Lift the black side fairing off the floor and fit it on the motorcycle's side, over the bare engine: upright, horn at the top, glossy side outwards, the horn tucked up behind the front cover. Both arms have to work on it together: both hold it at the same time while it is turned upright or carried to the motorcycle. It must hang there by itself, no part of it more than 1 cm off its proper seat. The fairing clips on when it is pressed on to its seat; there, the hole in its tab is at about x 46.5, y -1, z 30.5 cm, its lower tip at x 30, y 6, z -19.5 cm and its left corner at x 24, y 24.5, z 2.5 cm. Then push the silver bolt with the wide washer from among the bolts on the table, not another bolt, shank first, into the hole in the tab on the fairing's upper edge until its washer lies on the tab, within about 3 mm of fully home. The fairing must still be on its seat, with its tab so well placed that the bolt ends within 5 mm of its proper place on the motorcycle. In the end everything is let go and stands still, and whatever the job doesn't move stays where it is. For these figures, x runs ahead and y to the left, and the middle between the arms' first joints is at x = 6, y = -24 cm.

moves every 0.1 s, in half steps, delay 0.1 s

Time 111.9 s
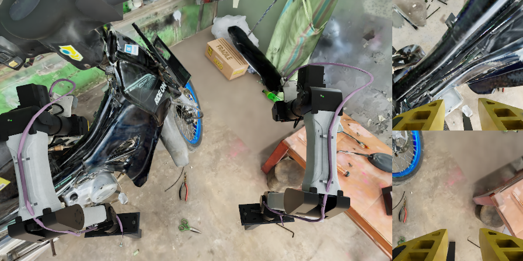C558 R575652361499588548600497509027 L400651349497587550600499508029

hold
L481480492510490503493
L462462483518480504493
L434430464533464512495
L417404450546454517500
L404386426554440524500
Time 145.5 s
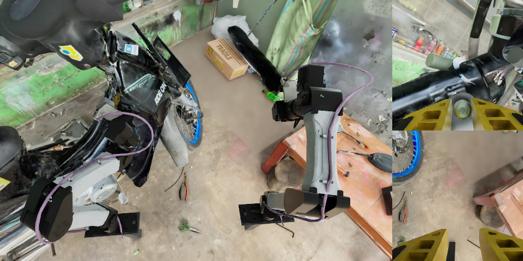C558 R575652361499588548600497509027 L426648381461487591580445526017

hold
L500504498
L500504498
L500504498
L500504498
L500504498
L498504498
L498504498
L498504498
L498504498
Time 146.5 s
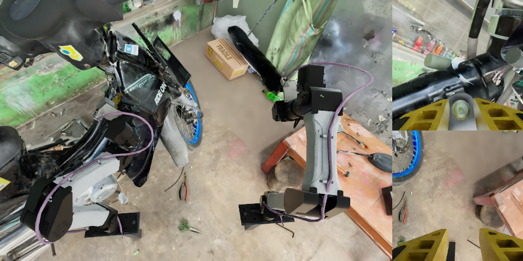C558 R575652361499588548600497509027 L426648381461487591580445526022

hold
hold
hold
hold
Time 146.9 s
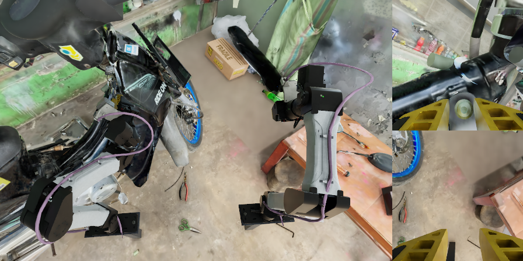C558 R575652361499588548600497509027 L426648380460487591579446527022

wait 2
L502498500500502500506
L502498500500502500506
L502496500
L502494500
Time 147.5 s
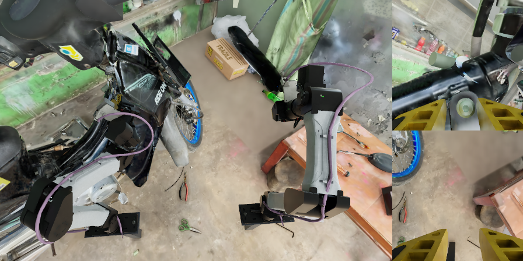C558 R575652361499588548600497509027 L426648380460488591579446528027

L502492498
L500492496
L501488492
L499486488
L498484484
L498480480
